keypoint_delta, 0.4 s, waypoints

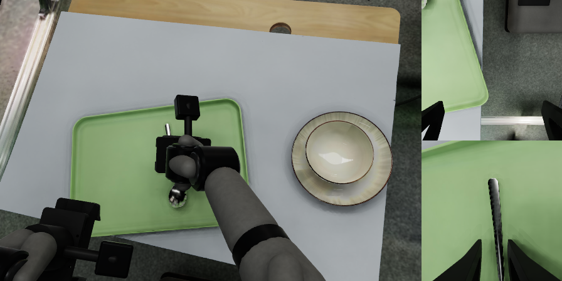R -190 695 184, -49 80 34, 86 50 7, 23. L -287 557 -8, 0 100 -2, -16 -2 -99, 89. Camera 717, -15 95 27, 99 15 0

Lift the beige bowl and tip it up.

R528442489499505487509505495 L500500500500500500500500500
